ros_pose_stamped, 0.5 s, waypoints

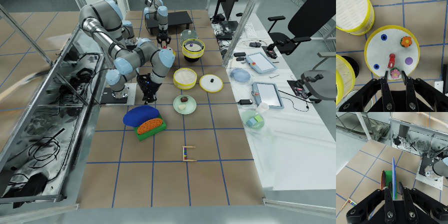R 285 -666 326, -46 -21 -86, -44 90 2, 30. L 395 80 176, 0 1 -100, -100 8 0, 45. Camera 424 -1125 998, 0 49 -87, 100 -1 -1
right_pose: {position: {x: 0.2853, y: -0.6656, z: 0.3256}, orientation: {x: 0.220, y: -0.940, z: 0.051, w: 0.255}}
right_gripper: {position: 0.0299}
left_pose: {position: {x: 0.3947, y: 0.0797, z: 0.1756}, orientation: {x: -0.680, y: 0.733, z: 0.001, w: 0.003}}
left_gripper: {position: 0.0454}

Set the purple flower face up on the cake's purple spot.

right_pose: {position: {x: 0.2855, y: -0.6657, z: 0.3255}, orientation: {x: 0.220, y: -0.940, z: 0.051, w: 0.255}}
right_gripper: {position: 0.0294}
left_pose: {position: {x: 0.4320, y: 0.0882, z: 0.2307}, orientation: {x: -0.680, y: 0.733, z: 0.001, w: 0.003}}
left_gripper: {position: 0.0451}
